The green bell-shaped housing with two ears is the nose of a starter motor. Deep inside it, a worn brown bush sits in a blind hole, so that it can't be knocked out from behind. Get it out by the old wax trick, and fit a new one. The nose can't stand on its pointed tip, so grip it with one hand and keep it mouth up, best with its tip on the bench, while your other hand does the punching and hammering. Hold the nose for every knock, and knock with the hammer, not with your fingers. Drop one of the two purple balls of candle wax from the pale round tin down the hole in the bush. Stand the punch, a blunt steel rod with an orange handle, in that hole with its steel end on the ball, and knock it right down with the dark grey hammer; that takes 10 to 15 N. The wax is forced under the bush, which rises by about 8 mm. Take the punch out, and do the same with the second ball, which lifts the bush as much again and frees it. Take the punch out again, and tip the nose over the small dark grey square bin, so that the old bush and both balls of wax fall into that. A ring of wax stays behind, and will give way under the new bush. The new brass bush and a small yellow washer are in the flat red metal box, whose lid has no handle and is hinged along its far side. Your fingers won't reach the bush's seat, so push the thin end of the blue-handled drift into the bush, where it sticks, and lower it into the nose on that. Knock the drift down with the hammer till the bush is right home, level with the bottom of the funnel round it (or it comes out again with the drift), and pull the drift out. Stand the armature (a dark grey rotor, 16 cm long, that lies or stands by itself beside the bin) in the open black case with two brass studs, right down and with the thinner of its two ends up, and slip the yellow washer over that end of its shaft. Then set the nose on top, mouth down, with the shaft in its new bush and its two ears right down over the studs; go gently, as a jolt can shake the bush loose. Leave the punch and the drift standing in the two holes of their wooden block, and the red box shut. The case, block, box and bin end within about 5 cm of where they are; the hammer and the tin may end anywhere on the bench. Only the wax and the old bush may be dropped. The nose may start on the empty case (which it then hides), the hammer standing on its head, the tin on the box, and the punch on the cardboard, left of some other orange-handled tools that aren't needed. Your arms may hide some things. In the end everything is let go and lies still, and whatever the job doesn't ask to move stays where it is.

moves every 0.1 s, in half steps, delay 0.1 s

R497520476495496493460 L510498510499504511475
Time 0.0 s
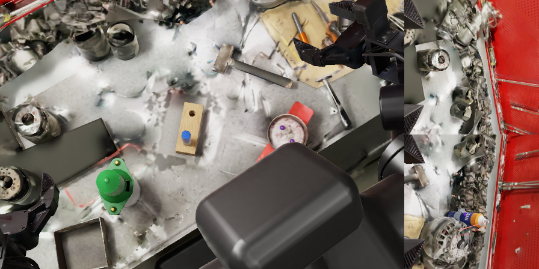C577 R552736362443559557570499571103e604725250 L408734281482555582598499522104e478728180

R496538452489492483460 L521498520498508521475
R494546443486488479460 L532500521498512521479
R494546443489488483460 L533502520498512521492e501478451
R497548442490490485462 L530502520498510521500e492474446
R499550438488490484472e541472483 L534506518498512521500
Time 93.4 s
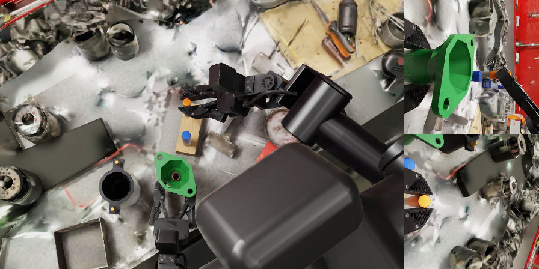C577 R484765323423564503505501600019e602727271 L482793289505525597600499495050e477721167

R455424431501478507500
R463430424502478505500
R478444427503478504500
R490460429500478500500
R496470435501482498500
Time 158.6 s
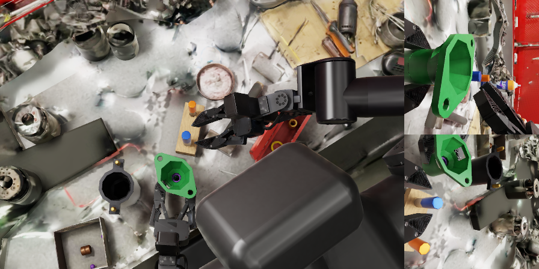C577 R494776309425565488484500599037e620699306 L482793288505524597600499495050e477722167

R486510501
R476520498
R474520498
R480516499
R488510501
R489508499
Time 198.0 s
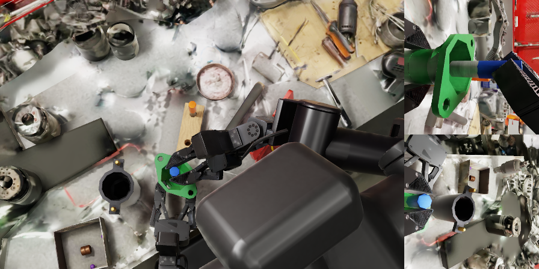C577 R481761284429566476468500595022e609722282 L482793288505524597600499495050e477722167

R496406500
R497424530502504505500
R504458561502510505500
R512480567501512503500
R514508559499512502500
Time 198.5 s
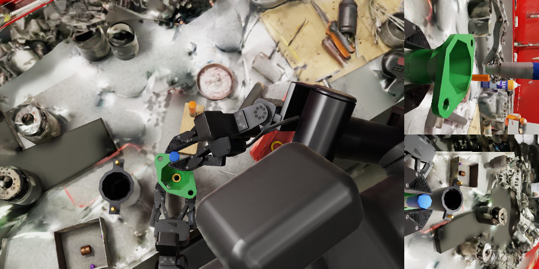C577 R482747291427565479473499596022e607722284 L482793288505524597600499495050e477722167

R515534558500512500500
R517548557498512499500
R511530535498508499500
R510540524499506497500
R508550520500504500500
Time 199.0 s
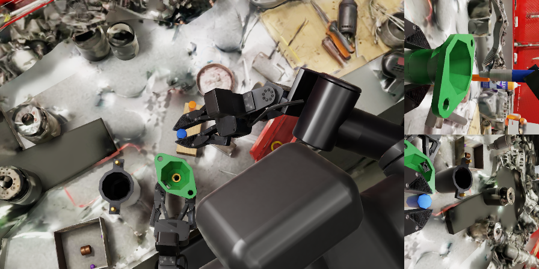C577 R484755304425564486481499598022e610721281 L482793288505524597600499495050e477722167

R511560522498506499500
R508550518
R503528511
R501520507
R498520504
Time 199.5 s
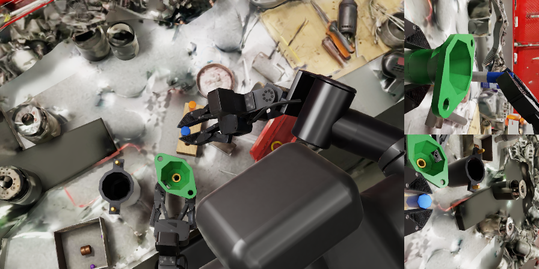C577 R486766308425564488484500599022e612721279 L482793288505524597600499495050e477722167

R501524503
R500518500500502500500
R500514500e495506488
R497512496
R498512499
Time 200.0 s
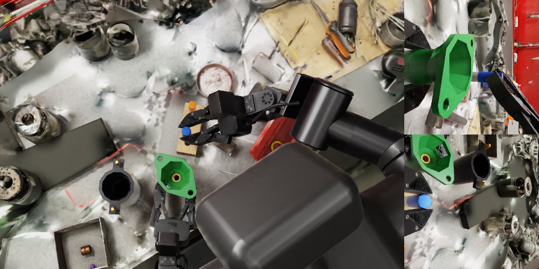C577 R486771309425565489485499599022e612721277 L482793288505524597600499495050e477722167

R499510502
R497510501
R498506499
hold
hold
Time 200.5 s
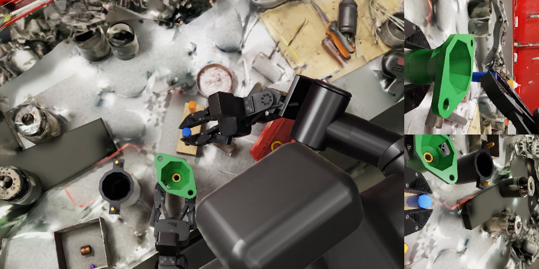C577 R487773309425565489485500599022e611721277 L482793288505524597600499495050e477722167

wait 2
R502504501
R505508498
R507510499
R504508502
R501512503
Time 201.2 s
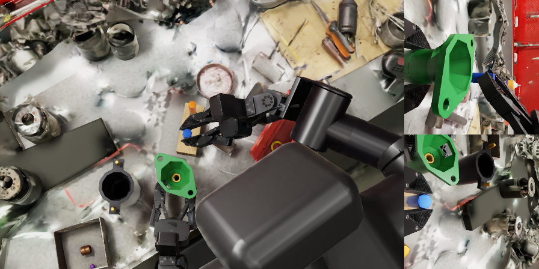C577 R487775308424565488485500599022e612721276 L482793288505524597600499495050e477722167

R499516502
R500516500
R498512499
R500512500
R499512502
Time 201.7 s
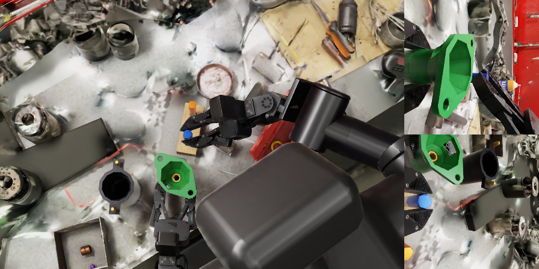C577 R487778309424564488485500599022e611722276 L482793288505524597600499495050e477722167

R499512502
R499512502
R500506500
hold
hold
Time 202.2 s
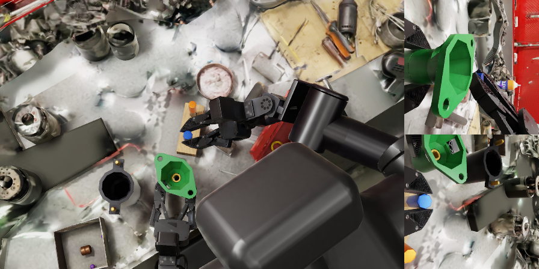C577 R487780309425565488485500599022e612721278 L482793288505524597600499495050e477722167

hold
Re509490525
Re517478552
Re520470565
Re515468565
Re511466565
Re508464566
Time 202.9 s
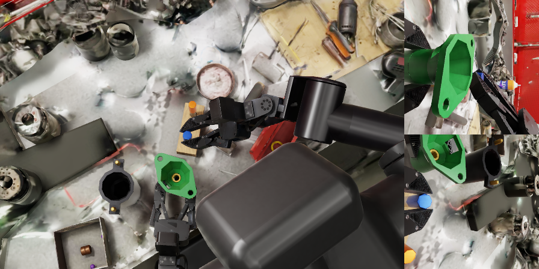C577 R487780308424564489486500599022e615715289 L482793288505524597600499495050e477722167

Re504462565
hold
hold
hold
hold
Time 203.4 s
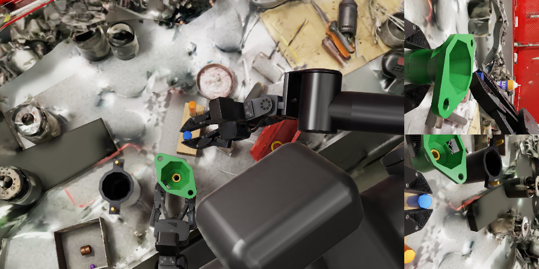C577 R487780308425565489485499599022e616710298 L482793288505524597600499495050e476721167

hold
R500500500500500500524 L500494500
R500500500500500500524 L500488500
R500500500500500500519 L502480501
R500500500500500500507 L503478499
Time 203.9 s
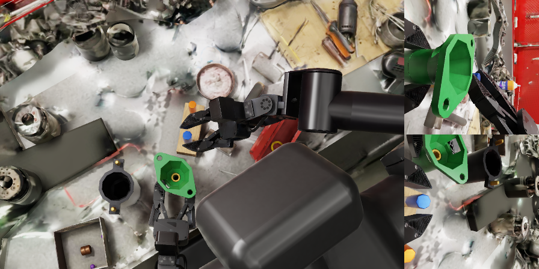C577 R487780309424565489485499599044e617709298 L482792288505524597600499495050e476720166

R523480503 L504478493499506506490
R545460506498502499500 L505480487495510513490
R543462509 L505482487496510512490
R552476505498508490500 L506486485495514513490
R567486502498516483500 L508490481491520520490
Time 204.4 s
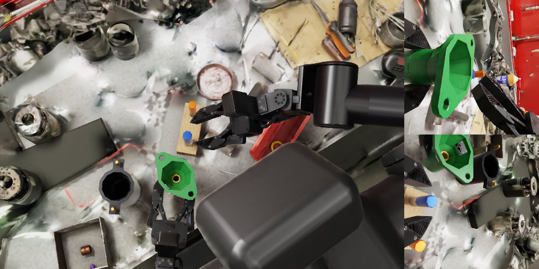C577 R496773310426567490488502599045e624702299 L483788286510529595599508487050e472717161

R556488501499514486500 L506488485493516517490
R558494497496516482500 L508488486493516517490
R569496498496522478500 L510492485490520522490
R551494498499514486500 L507490490493516517490
R552498496497514485500 L507492495494516515490
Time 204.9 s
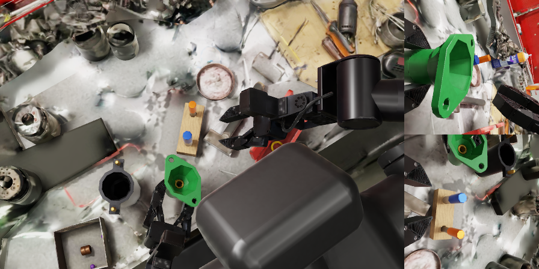C577 R511772310436577499505505600045e631692299 L483787283518539591593524471050e465712156

R567504497495522479500 L508496493490520519490
R548502499497514485500 L506492497492516516490
R549510497498514483500 L507490499493516517490
R564514495496522478500 L509496496490520519490
R547510493497514485500 L510494498493514512490
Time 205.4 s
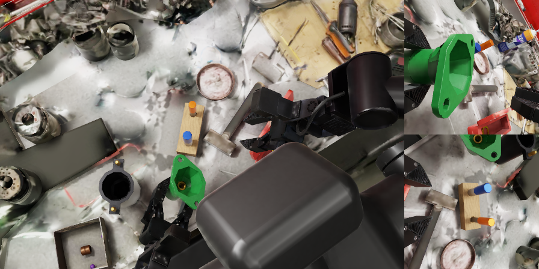C577 R525774310450586506522506597045e634687299 L484787281524550584583534456050e460709155

R544514494497514485500 L509492505494516515490
R559524491495522479500 L510500503489520521490
R544518494496516486500 L508492506494514515490
R540530492496514486500 L510492507492514514490
R552544496495520479500 L509500505487520520490
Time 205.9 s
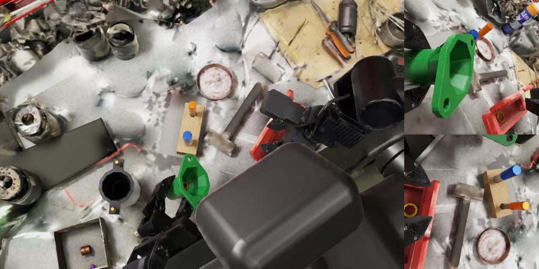C577 R539779309466593510539504592045e635688297 L485789281526563574569541441050e455709157

R539536491495516484500 L508492511494516515490
R517544498498514487500 L507492513496512512490
R513562500496516486500 L506500506491514513490
R510568498493516487500 L507496508492516516490
R504542500496508491500 L504494509497510510490
